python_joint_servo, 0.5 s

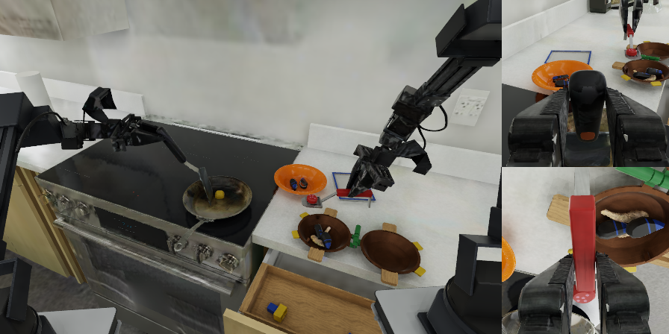R joints -9 25 21 28 46 63, 398 -286 128, 6 32 -95, -100 8 -3, 16. L joints 10 65 -43 -81 103 115, 547 201 234, -6 -100 -3, -100 6 -1, 28. Camera -186 16 596, 84 -6 -54, -8 -100 0
right.servo_j([-0.161, 0.433, 0.367, 0.483, 0.794, 1.108])
right.gripper.move(0.016)
left.servo_j([0.178, 1.131, -0.755, -1.415, 1.803, 2.012])
left.gripper.move(0.028)

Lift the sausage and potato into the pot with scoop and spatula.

right.servo_j([-0.362, 0.474, 0.391, 0.461, 0.814, 0.886])
right.gripper.move(0.000)
left.servo_j([0.178, 1.131, -0.755, -1.414, 1.802, 2.014])
left.gripper.move(0.000)
